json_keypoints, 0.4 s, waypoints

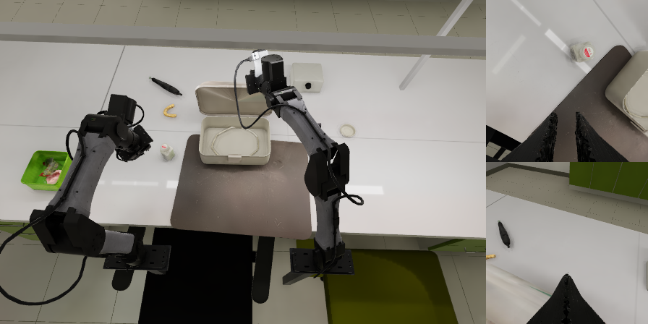R 581 -58 281, 83 36 -42, 40 -92 0, 0. L 299 287 215, 32 -3 -95, 63 -74 24, 19. Camera -145 -26 971, 47 -1 -88, 2 -100 2
{"right": {"points": [481.2, -101.6, 330.8, 577.2, -49.1, 280.6, 585.1, -67.4, 280.5]}, "left": {"points": [260.9, 290.5, 328.4, 311.6, 272.3, 219.5, 287.1, 301.3, 210.2]}}

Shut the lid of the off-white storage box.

{"right": {"points": [462.1, -101.2, 311.4, 555.7, -50.2, 255.5, 563.6, -68.5, 255.6]}, "left": {"points": [260.8, 290.5, 328.3, 311.6, 272.2, 219.4, 287.0, 301.5, 210.0]}}
